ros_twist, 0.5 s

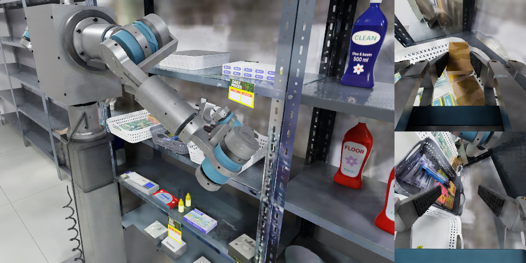R 434 -129 181, 47 82 -32, 44 9 89, 79. L 527 283 85, 34 79 -52, 92 -40 -1, 47. Camera -352 -954 551, 65 67 -37, 72 -69 1

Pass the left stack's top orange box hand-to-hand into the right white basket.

right_twist: {linear: {x: 0.000, y: 0.000, z: 0.000}, angular: {x: 0.00, y: 0.00, z: 0.00}}
right_gripper: {position: 0.080}
left_twist: {linear: {x: -0.006, y: -0.001, z: 0.038}, angular: {x: 0.07, y: -0.04, z: -0.11}}
left_gripper: {position: 0.037}
